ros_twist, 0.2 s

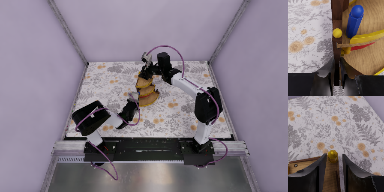R 430 48 228, 37 88 -30, 92 -38 0, 30. L 320 79 64, 95 -23 -23, -24 -97 1, 10. Camera -121 10 858, 51 2 -86, 1 -100 -2

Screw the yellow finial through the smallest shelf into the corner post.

right_twist: {linear: {x: -0.029, y: -0.063, z: 0.009}, angular: {x: -0.05, y: 0.04, z: 0.04}}
right_gripper: {position: 0.027}
left_twist: {linear: {x: 0.000, y: 0.000, z: 0.000}, angular: {x: 0.01, y: 0.00, z: 0.00}}
left_gripper: {position: 0.000}
